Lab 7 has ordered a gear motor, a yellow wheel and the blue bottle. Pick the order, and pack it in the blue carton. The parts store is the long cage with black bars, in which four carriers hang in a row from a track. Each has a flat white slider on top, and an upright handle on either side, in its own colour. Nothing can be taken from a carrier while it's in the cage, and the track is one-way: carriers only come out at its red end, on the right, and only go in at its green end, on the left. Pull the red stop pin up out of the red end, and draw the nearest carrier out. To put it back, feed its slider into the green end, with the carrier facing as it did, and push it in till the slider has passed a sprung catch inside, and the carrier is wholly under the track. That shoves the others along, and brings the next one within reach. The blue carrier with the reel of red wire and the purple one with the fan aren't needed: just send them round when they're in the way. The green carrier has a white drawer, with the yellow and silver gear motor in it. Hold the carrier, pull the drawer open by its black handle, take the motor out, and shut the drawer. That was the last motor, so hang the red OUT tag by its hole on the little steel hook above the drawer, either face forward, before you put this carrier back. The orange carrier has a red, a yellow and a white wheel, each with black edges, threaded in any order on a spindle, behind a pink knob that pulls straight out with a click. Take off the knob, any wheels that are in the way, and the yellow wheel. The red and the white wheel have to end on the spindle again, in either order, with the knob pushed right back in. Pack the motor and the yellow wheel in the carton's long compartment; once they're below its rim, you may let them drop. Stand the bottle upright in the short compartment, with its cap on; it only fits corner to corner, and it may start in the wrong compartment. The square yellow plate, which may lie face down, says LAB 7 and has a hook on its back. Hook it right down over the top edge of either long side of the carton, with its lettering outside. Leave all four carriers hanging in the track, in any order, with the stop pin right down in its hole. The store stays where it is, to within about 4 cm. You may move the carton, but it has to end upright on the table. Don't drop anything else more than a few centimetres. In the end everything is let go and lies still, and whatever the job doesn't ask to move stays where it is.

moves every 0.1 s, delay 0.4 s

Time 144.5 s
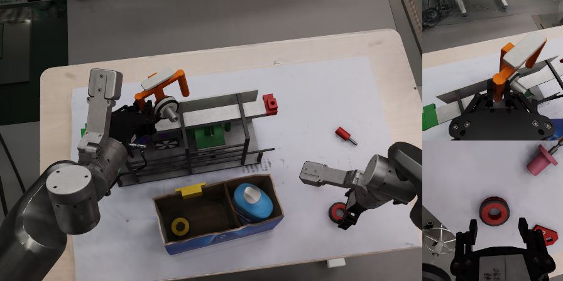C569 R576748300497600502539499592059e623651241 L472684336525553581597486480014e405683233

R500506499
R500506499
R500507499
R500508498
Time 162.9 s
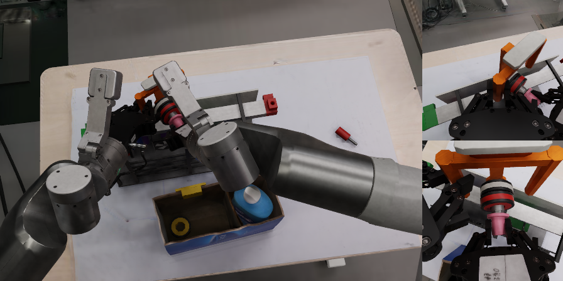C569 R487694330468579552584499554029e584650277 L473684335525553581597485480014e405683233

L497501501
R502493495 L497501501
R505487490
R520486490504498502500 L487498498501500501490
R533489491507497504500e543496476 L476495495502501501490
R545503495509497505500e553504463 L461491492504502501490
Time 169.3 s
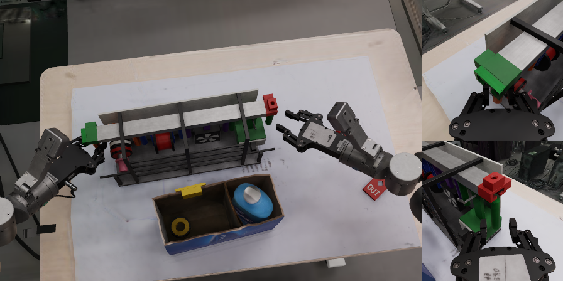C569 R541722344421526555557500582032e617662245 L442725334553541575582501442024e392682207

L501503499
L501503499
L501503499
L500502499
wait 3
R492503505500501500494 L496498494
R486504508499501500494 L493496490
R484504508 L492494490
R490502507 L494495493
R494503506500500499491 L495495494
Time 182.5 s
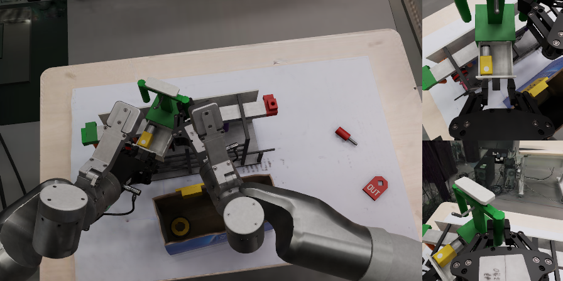C569 R490683336463526589592500538014e590681258 L472691314528577557591497459027e393664234

Le499494502
L498500502
L499500501
hold
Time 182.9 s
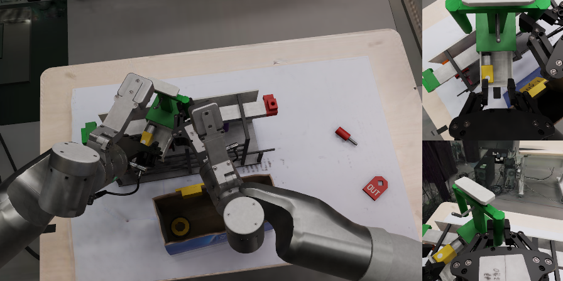C569 R490683336463526589592500538014e590681258 L473689318524583550591498460027e396656243

hold
L499504510499500501500
L498507517498500501500
L499507516
L500507512498499501500e501484506
L501508508e499480505
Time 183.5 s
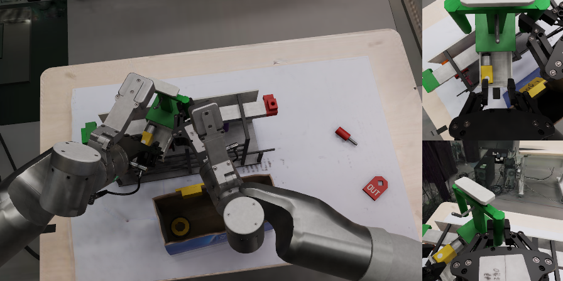C569 R490683336463526589592500538014e590681258 L473689320523583550592499460027e396655244

L497506508
L497506506
L499507503
L501508501e498491501
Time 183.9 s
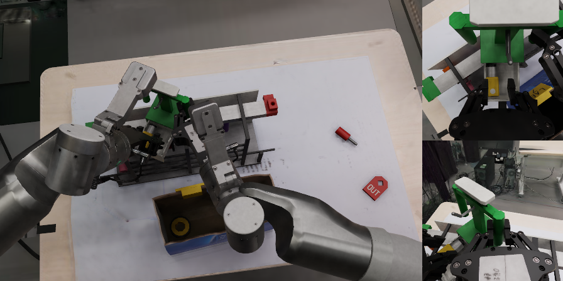C569 R490683336463526589592500538014e590681258 L473692325522585548592498460027e397653246

L501509500e498489501
L497505502
L498503501
hold
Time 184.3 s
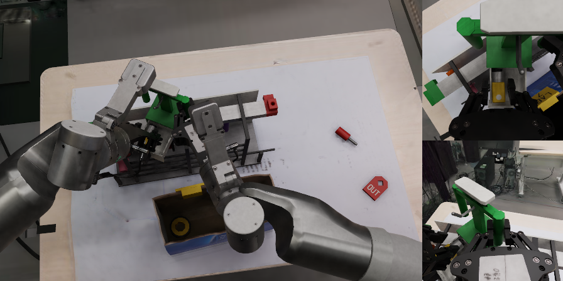C569 R490683336463526589592500538014e590681258 L473695326523585548592498460027e397651246

L499501501500500500473
L500501501500500500473
L500501500499500500482
L499501500499500500482
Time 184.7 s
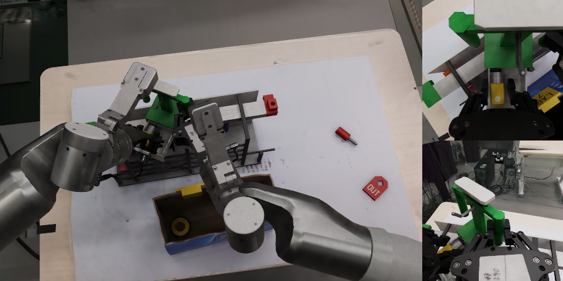C569 R490683336463526589592500538014e590681258 L472696326522585548592499460027e397649246

L500500500500500500482
L500500501
hold
hold
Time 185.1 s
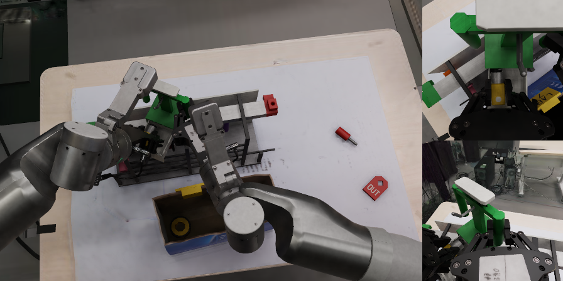C569 R490683336463526589592500538014e590681258 L472696326522585548592499460019e397648246

hold
L500490500
L500479500
L499470493500501499490
L498468485
L511477471499507492490e484484486
L527487460496513485490e483495482
L524511456495512487490
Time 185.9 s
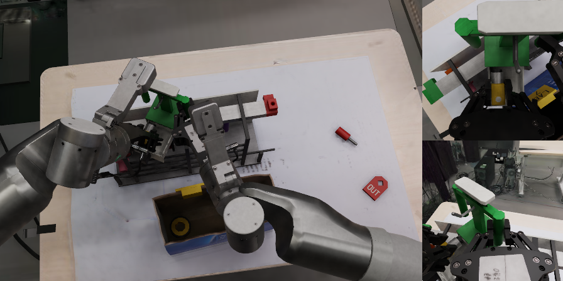C569 R490683336463526589592500538014e590681258 L472690325523586546592497460019e395645245

L522528458496509490490
L520541456496508491490
L518543458496507491490
L513536465496505494490
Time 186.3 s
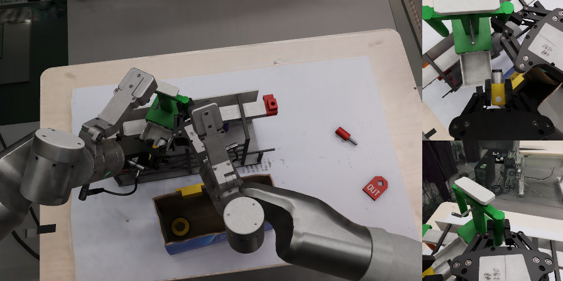C569 R490683336463526589592500538014e590681258 L481685311542582539583482448019e390644239

L510527473497504496490
L506513486498502498490
L502505494
hold
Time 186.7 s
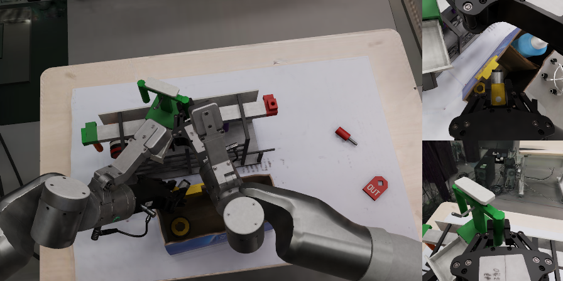C569 R490683336463526589592500538014e590681258 L488700296555577532575470441019e387653232

hold
hold
L501515499
L501529499
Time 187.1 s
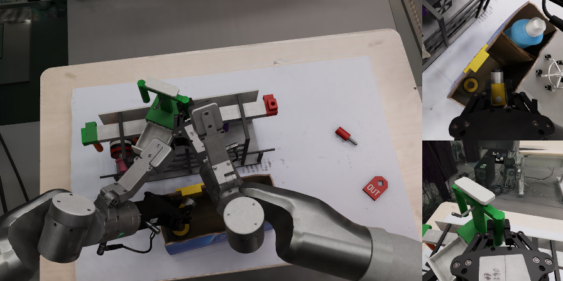C569 R490683336463526589592500538014e590681258 L490704293557577529574468441019e387656230

L500538497
L499538498
L499524498
L500509498
L500501500500500499514
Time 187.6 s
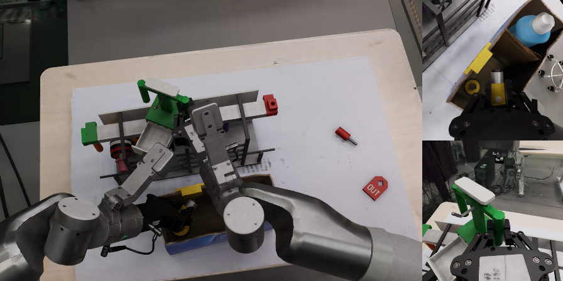C569 R490683336463526589592500538014e590681258 L490712293557576530574469440019e387658229

L500500501500500499514
L499501500500500500512
hold
hold
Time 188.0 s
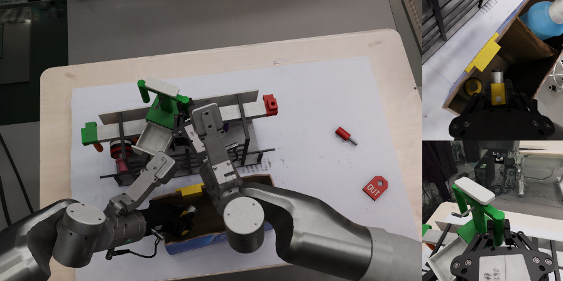C569 R490683336463526589592500538014e590681258 L490718292557576529573468440020e388661229

hold
hold
hold
hold
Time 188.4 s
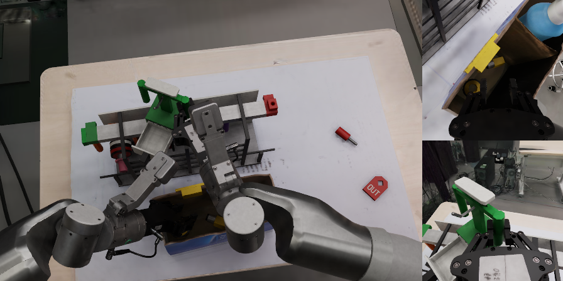C569 R490683336463526589592500538014e590681258 L490718292557576529573468440032e387661228

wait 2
L499488500
L499475500
L490460508504497502500
L479454513507495503500
L464465521511491505500
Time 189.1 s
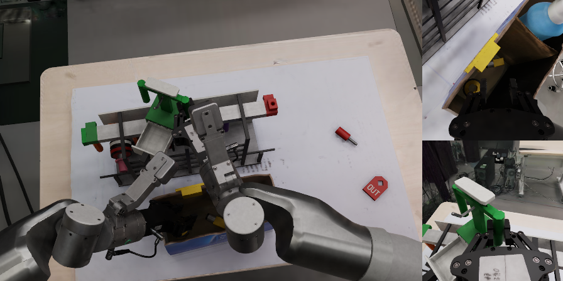C569 R490683336463526589592500538014e590681258 L490717292557577528573467441032e387659228

L451479528515486507500
L461490527517485507500
L475494525519486506500
L495499523514490504500e506516504
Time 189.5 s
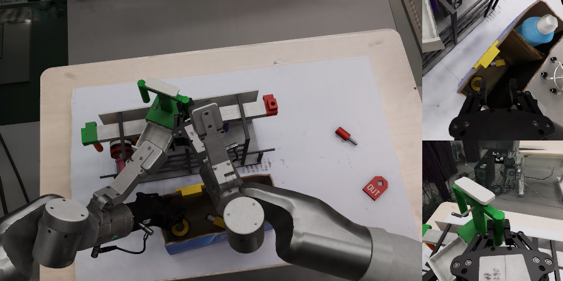C569 R490683336463526589592500538014e590681258 L481702296551577539579476444032e384655225

L506502525509493502500e512521516
L514500528505497500500
L514501527
L513499528
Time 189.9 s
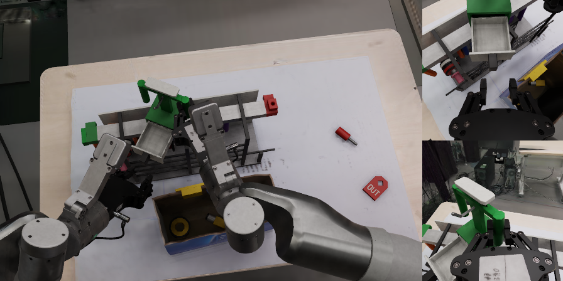C569 R490683336463526589592500538014e590681258 L468699308532568566591497458032e382654221

L513498528
L510498523
L508498518
L507498514
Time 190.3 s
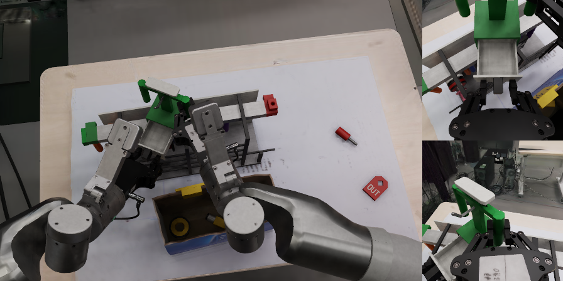C569 R490683336463526589593500538014e590681258 L473700319531565569592499461032e387659229

L506499513
L504499508
L501498503
L500498502
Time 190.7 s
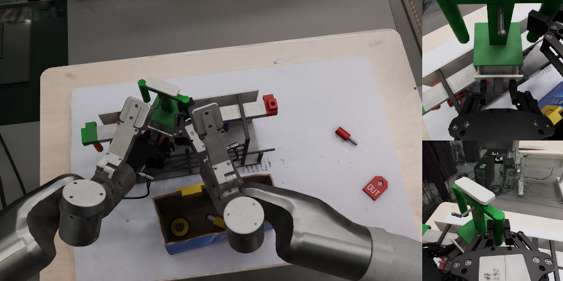C569 R490683336463526589593500538014e590681258 L476700327530565570592499461032e391661235

L500498502e502504500
L500498502e502504500
L500498502
L500498502
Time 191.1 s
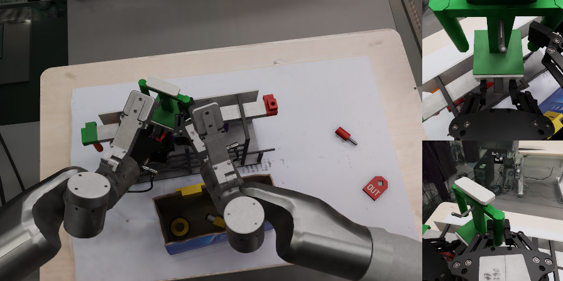C569 R490683336464526589593500538014e590681258 L477700328531565569592499461032e393661237

L500498502
L500499502
hold
R499501501500496500490 L495489491
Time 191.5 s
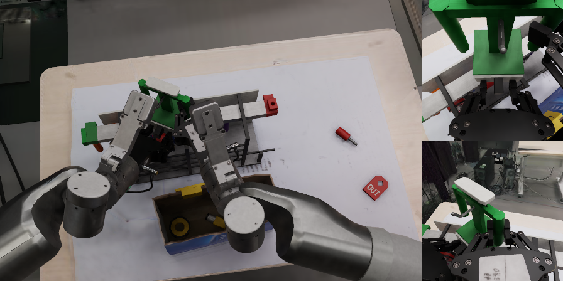C569 R490682336464526590593500538014e591681258 L477700328531565569592499460032e392661236

R499500503500491500490 L490479480
R503500508500485500490 L494483485
R507498513501482500490 L498494495
R511498517501482499490
R510498517501481499490
R510497517502481499490 L497484501507495498500
R510497518502482499490e506488502 L492468505515488496500
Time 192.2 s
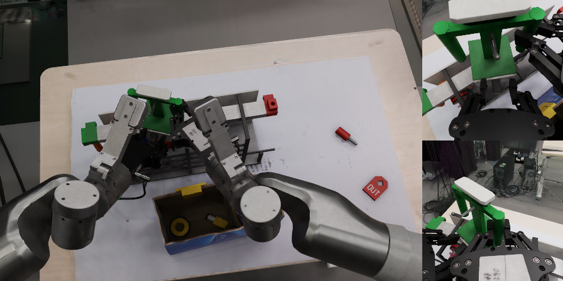C569 R487683336442526577580502559014e598676257 L475695324530565570592499461032e390660233

R508499517501481500490e499492507 L494462504517487495500
R508498518500481500490 L496463502516487494500
R508498519501481500490 L500479500509493496500e505511500
R506498518501481500490 L504497497e503508499
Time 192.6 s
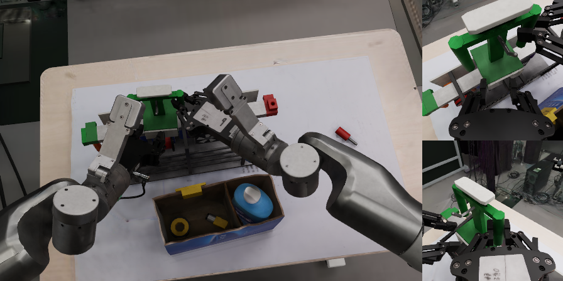C569 R487682338420526554557501582014e604668258 L472687326525555580595501470032e390661233

R505500516500486499490 L502502499
R504499514501491500490 L502500499
R503499509501496500490 L502500499
R504501507
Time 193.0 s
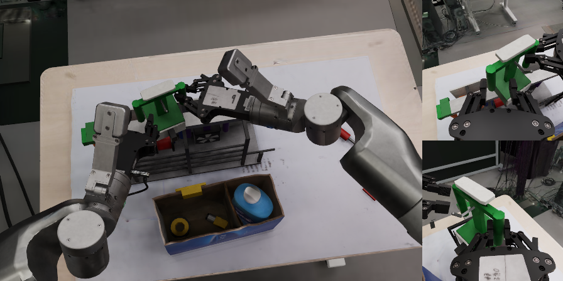C569 R487682342406525525527502596014e600665263 L471678326517542589598500481032e390663232

R503500504
R503501504
R503501504
R502501502
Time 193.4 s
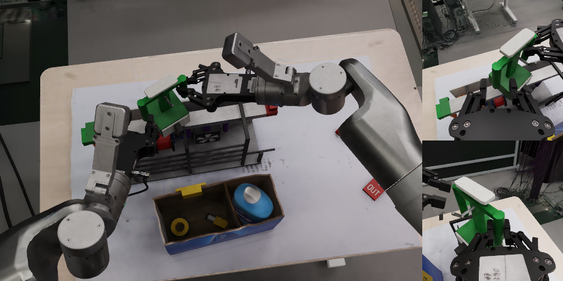C569 R487681344405525517518501598014e595663267 L471678326517542589598500481032e391664232

R502501502
R502501502
R502501502
R502500502
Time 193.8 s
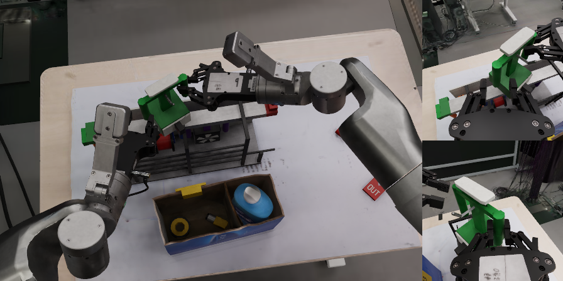C569 R488682345405525517518501598014e595663267 L471678326517542589598500481032e391664232

R502501502
R501501502
R501500502
R502500502
R502500502
R501500502
R501500502 L501504506500500500494
L502507512500500500494
R501500501 L500509513
R501500501 L499507511
L499505508
L499504507499499500491
L500504507499500500491
L500503508500500500494
